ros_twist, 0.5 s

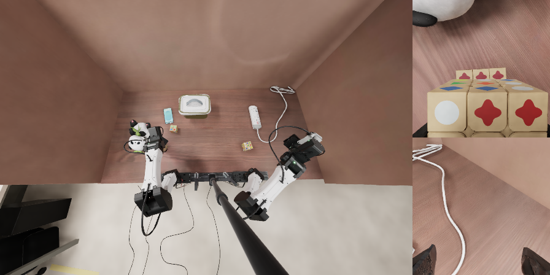R 196 -465 284, 57 -64 -51, -75 -67 1, 60. L 221 363 120, 23 38 -90, 85 -53 0, 56. Camera 26 45 891, 30 -1 -95, -1 -100 0

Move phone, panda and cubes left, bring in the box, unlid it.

right_twist: {linear: {x: 0.000, y: 0.000, z: 0.000}, angular: {x: 0.00, y: 0.00, z: 0.00}}
right_gripper: {position: 0.060}
left_twist: {linear: {x: 0.006, y: 0.014, z: -0.049}, angular: {x: -0.01, y: 0.00, z: 0.00}}
left_gripper: {position: 0.037}
